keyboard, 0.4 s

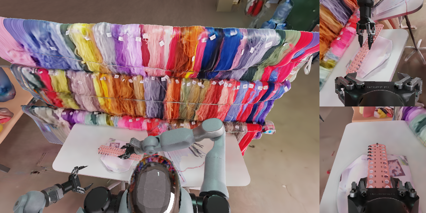R -272 1029 444, -75 65 15, 19 0 98, 59. L -399 959 283, 46 64 61, 33 51 -79, 101. Camera 1076, 0 77 63, 100 0 0

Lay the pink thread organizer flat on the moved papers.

R> d1 w1 x13
